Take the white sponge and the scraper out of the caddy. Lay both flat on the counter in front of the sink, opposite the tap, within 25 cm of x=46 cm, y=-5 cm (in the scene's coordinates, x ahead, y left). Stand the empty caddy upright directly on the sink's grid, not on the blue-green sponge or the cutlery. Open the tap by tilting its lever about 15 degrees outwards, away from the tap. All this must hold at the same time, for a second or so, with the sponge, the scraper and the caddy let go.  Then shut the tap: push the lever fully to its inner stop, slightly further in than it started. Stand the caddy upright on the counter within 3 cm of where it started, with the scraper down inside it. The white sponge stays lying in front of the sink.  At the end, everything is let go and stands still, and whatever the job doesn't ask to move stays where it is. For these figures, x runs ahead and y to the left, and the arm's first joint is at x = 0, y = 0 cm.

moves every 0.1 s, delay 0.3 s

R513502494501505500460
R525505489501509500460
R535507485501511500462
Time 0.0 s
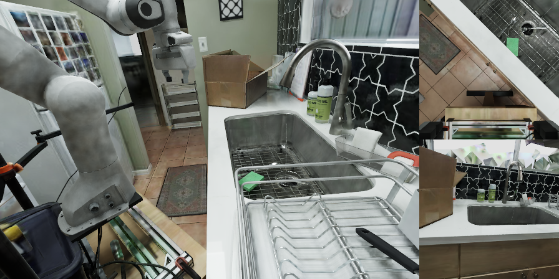C526 R465531439501600502572501430078e384448357

R534507487501511500484
R533505487501511500505
R521504490500507500500
R522504491500507500500
R526505490501510499500
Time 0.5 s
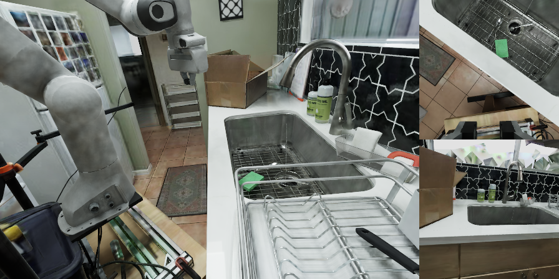C526 R481534431501600504556503417021e388445364

R535506484501512500500
R523505490500507500500
R521503493500506500500
R525504490501509499500
R535507484501512500500
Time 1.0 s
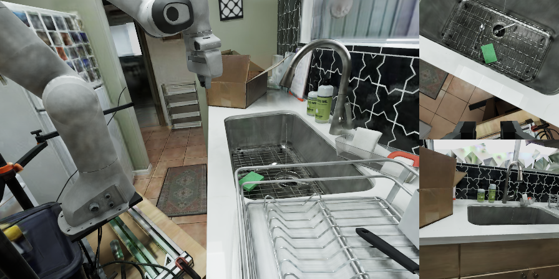C526 R493536426502600505543504410021e395442369

R524506491501507500500
R521504494501507500500
R525504490502510500500
R535507484501512500500
R524506491501507501500
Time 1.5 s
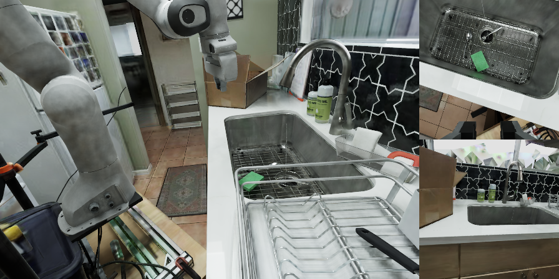C526 R505538422504600507528506404021e404441374

R521504495501507500500
R525504491502510500500
R535507485501512500500
R523507491500507501500
R521505495501506500500
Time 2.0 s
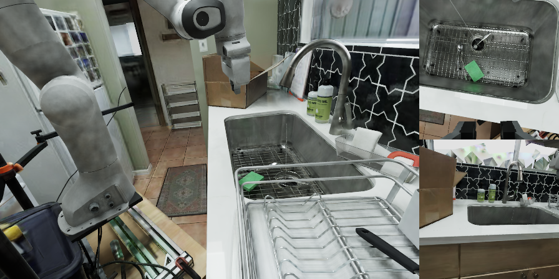C526 R519540415506599509510508401021e413441378

R525505492502510500500
R536509485502512500500
R524508491500507500500
R522506495501507500500
R525506493501510500500
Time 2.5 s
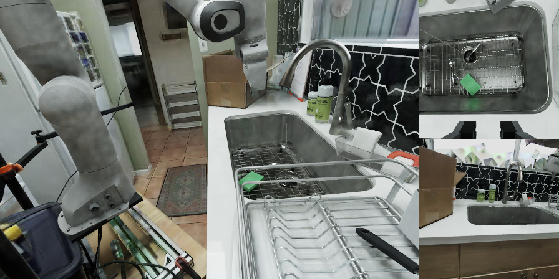C526 R533544409507599509492510401021e424443382

R536511487501512500500
R524509492501507500500
R521506495501507500500
R525506492502510500500
R536512488501512500500
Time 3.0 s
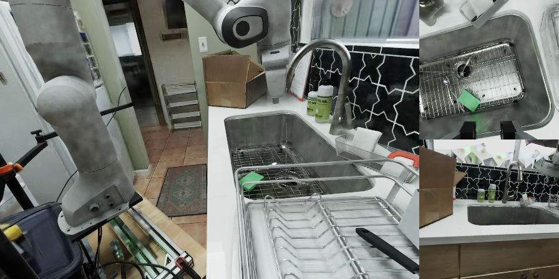C526 R546549405508599509477511403021e436446387

R524511494501507501500
R522507496501507500500
R525507494502510500500
R535513488501511500500
R524512493501507501500
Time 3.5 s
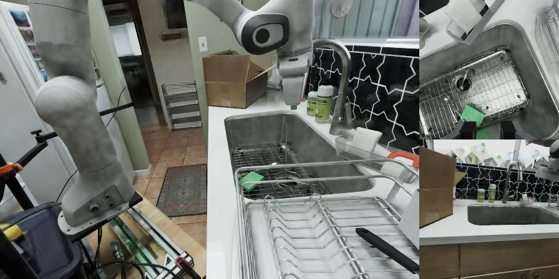C526 R558552402510599510461514409021e447452390

R522508496501507500500
R525507495502510500500
R534515490501511500500
R524513494501507501500
R522508496501507501500
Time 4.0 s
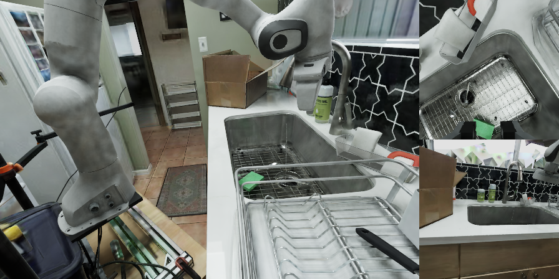C526 R572557397513599511446516418021e457459392

R525507495502510500500
R535515491501512500500
R523514494501507501500
R522509496501507501500
R526506494502510500500
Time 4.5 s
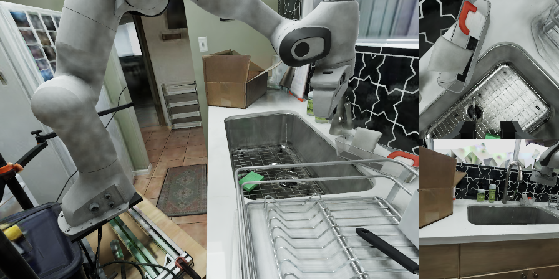C526 R586564393514598510432517429021e467469393

R533513491501511500500
R523514495501507500500
R518507498501505500500
R515503497501506500500
R517507495501506501500
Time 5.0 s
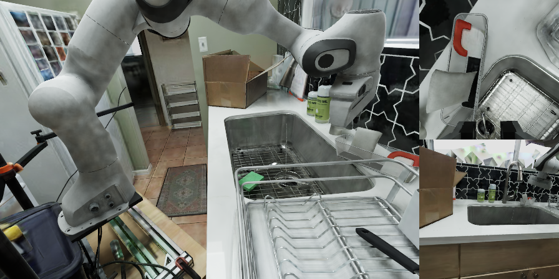C526 R599570390516598510421519441021e478483392

R514509496500504501500
R511505499500503500500
R508502499500503500500
R507503498501503500500
R507504498
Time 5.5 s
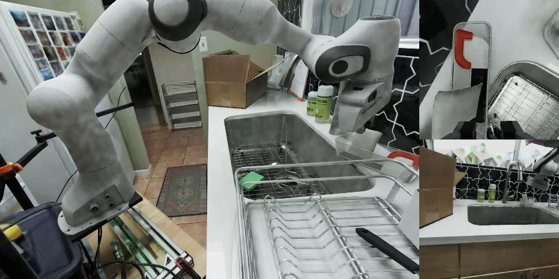C526 R605572389516598509417519447021e482490391

R508503498501502500500
R507503499500502501500
R505502500
R502502499
hold
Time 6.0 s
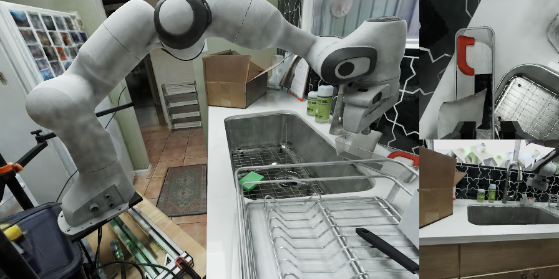C526 R609573388517598510415519451021e484494390

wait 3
R500509499
R501518497
R503528496
R504528497501501499500
R503518498
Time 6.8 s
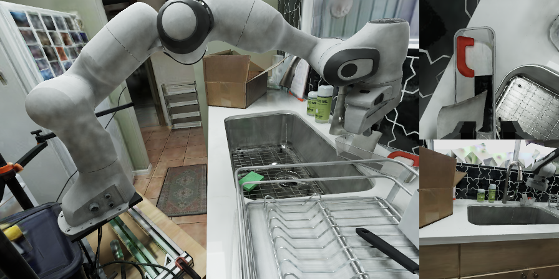C526 R609578387516598509414518451021e485499390

R503513500
R503512501
R503515501
R503511500
R503506501
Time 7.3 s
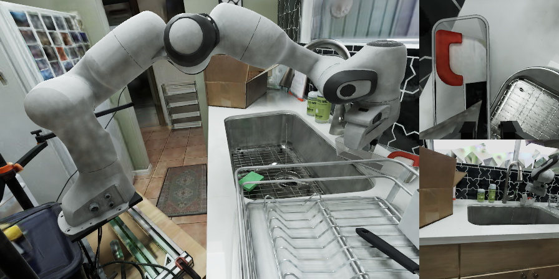C526 R610587386516598509414518452021e487504389

R502505502
R502508502
R502508501
R503507501
R502506501
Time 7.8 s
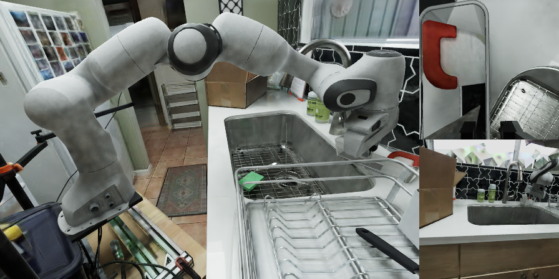C526 R610592386516598509414518452021e488509388

R502503501
hold
hold
hold
hold
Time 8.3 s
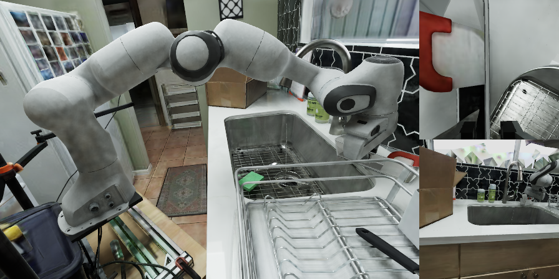C526 R611594386516598509414519452021e488512388

hold
R500500500500500500494
R500500500500500500494
R500500500500500500489
R500500500500500500495
R500500500500500500494
hold
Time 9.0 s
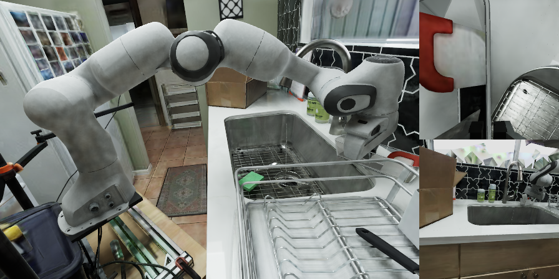C526 R611594386516598509414519452011e488512388

hold
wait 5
R497492500
R494483500
R480475503499504504500
R468474506498507508500
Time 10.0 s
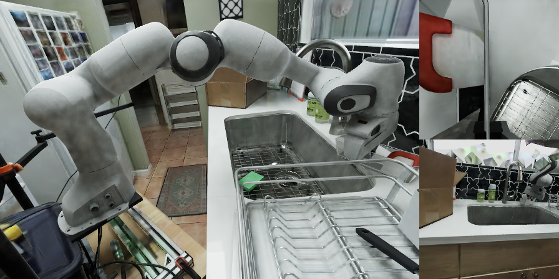C526 R611594386516598509414519452002e487508389

R461486509497510511500
R463494510496512511500
R475501505497508508500
R476499505497508508500
R470496506498511511500
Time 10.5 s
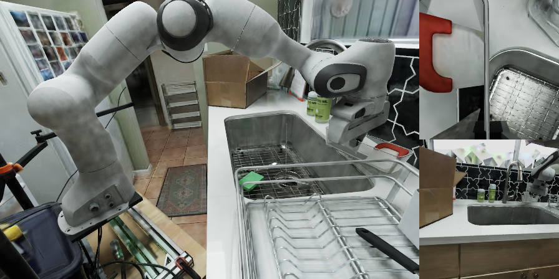C526 R597585390503600506406505465002e483494394

R473496505497508509500
R475495508497508508500
R470498506497511510500
R474498505498508509500
R476495506498507508500
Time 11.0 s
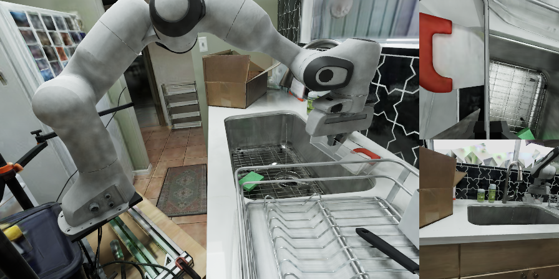C526 R582585393486599503402487483002e479487399

R470497507497510511500
R473498505497507509500
R475497506498506509500
R469498506498508514500
R476498503499506511500
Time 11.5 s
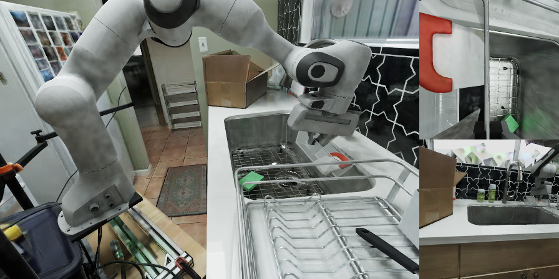C526 R570584397471596502404471496002e476484401

R480499503499504511500
R473500504500504515500
R467501504501503520500
R474503503501502519500
R474502502502501520500
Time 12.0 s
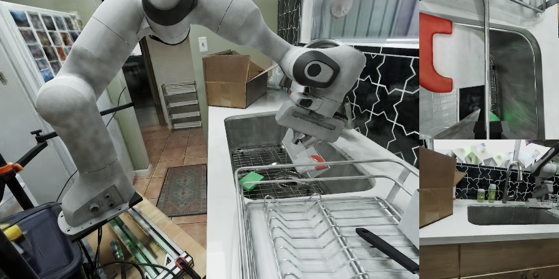C526 R554584399447584505416446507002e477485401

R475502503502501519500
R476501503502501517500
R480501502501501515500
R485501501501500512500
R493500501501500507500
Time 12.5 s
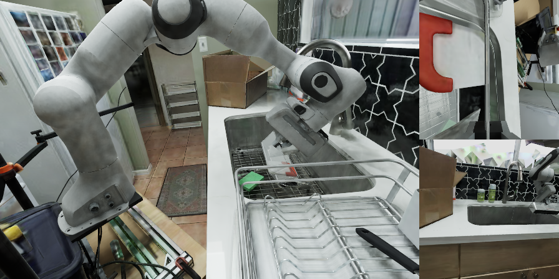C526 R540586401422562509439421506002e480491399

R494499501501500505500
R492498501500501506500
R491500501500501507500
R493501500500500505500
R494499500501500505500
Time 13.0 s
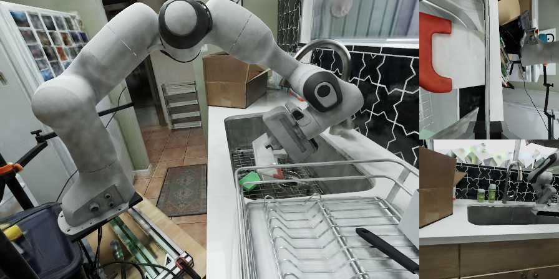C526 R535586401415551510449414505002e482496398

R493498501501500505500
R493500500500500505500
R497501500500500503500
hold
R501498500
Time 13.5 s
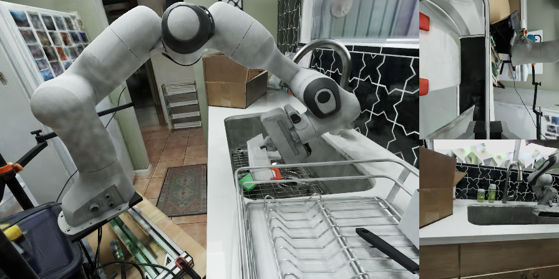C526 R531587401411543511457410504002e483498398

R499498499
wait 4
R503501501499500496500
R507505502499499491500
R511508503498498485500
R511510503498498483500
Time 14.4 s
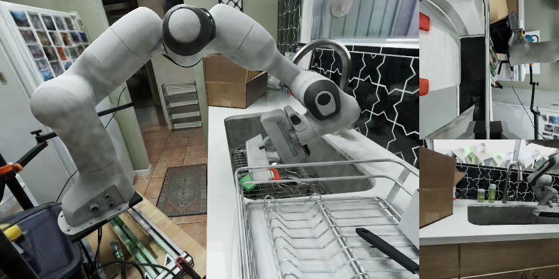C526 R532587401411544511456410505002e483497398

R511511502498498482500
R511511501498498482500
R512512501498498482500
R512511503498498482500
R511513503498498482500
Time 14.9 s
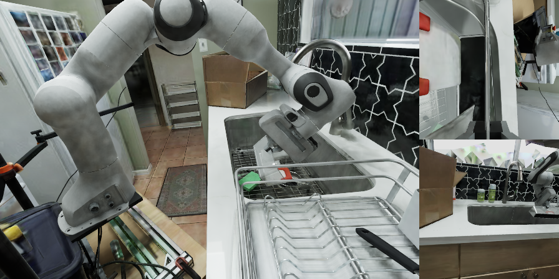C526 R539592403428569508431427505002e478489402

R512515502498498481500
R510519501499498481500
R510521501499498481500
R509525501499499482500
R509527501499499482500
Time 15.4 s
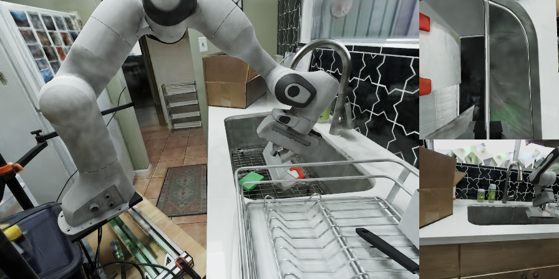C526 R546599405454589503411454504002e473482406

R508531501499498481500
R508535500499498481500
R507536501500498481500
R508535501500498481500
R508534500500499482500
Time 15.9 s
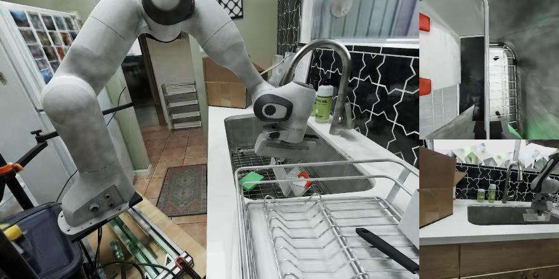C526 R551615405489599500401489502002e473484410

R508536500500499484500
R507526500500499489500
R505525499500499493500
R504524500500499496500
R503527500500500497500
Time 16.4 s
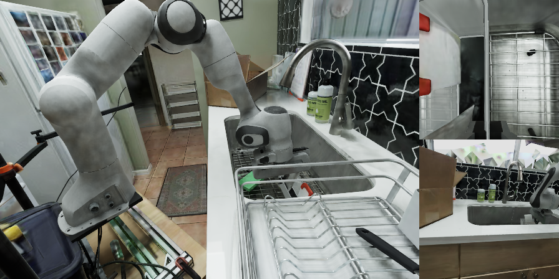C526 R553631405514599499401514500002e477493410

R503524499
R504512501500500498500
R504508501
R501511499
R501512498
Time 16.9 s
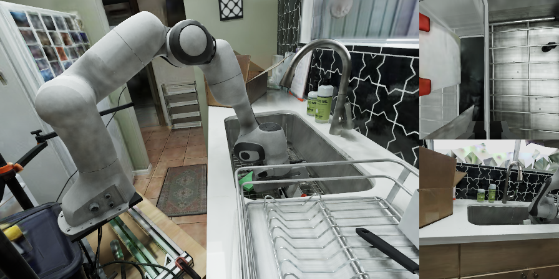C526 R554642406518598500402518500002e482503408

R502509500
R502507501
R502508500
R502509499
R502506499
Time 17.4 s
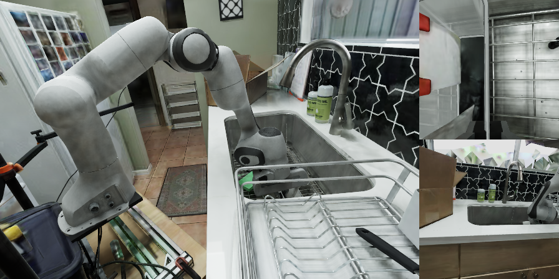C526 R554646406518598500402518500002e483507408

R501502500
hold
hold
hold
hold
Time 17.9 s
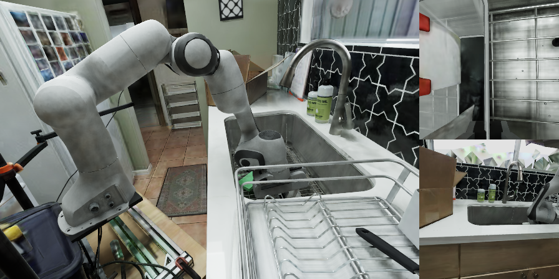C526 R554648406519598500402519500002e483509408

hold
hold
R501501500500500500525
R501501500500500500525
R500501500500500500517
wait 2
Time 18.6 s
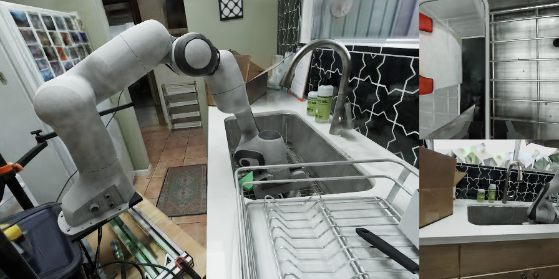C526 R554648406519598500402519500027e483508408

hold
R498492499
R497484499
R499472495500500503500
R503468492500499506500
R514478484500500511500
R522490479500500513500
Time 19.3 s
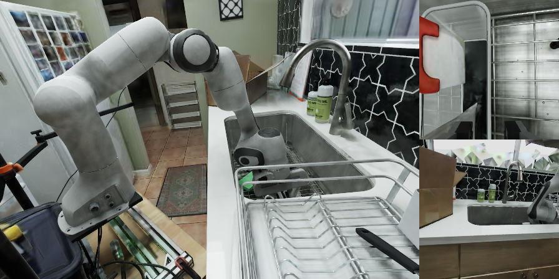C526 R554643405519598500402519500027e482506407

R520500481499500511500
R521500482499500510500
R519497484499500511500
R521496484500500511500
R517502485500500508500
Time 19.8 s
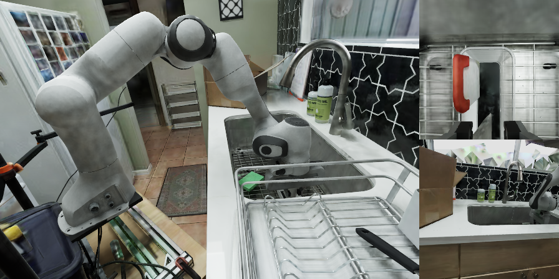C526 R562637396501600500400501499027e482503406

R510510489499500507500
R508512492498500506500
R507506495499500504500
R504504496
R499506498
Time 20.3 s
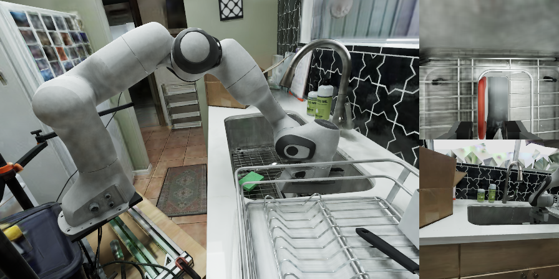C526 R570639390486599500401486499027e486512401

R498509500
R499508500
R500506499
R500506500
R500505500
